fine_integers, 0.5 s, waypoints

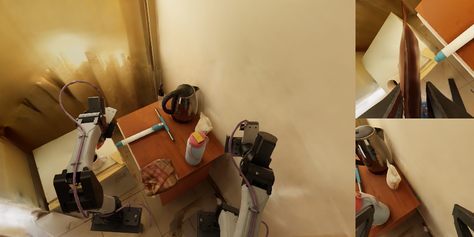R 273 -267 309, 82 3 -57, 2 -100 -2, 90. L 335 321 198, 35 23 -91, -15 -94 -29, 25. Camera -96 -27 1000, 54 1 -84, 5 -100 2
27310,-26725,30909,-27582,-197,-14411,8960,33472,32078,19762,-28161,2948,-4844,2525

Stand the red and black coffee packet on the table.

27312,-26723,30919,-27579,-198,-14415,8960,30542,12203,18604,-26823,12545,-6209,0
